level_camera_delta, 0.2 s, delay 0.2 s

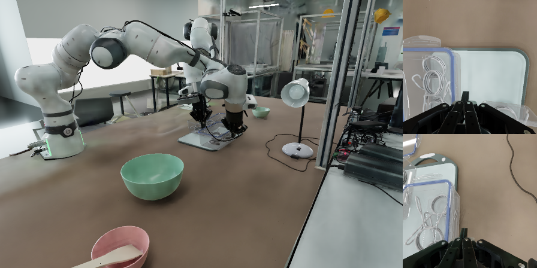R 149 396 1024, 7 90 44, 81 21 -55, 0. L 8 386 1122, 17 98 -12, -81 21 55, 0. Camera 465, 0 36 93, 100 1 0

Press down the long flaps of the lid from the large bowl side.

R499496500500500500499 L500500501500500500500
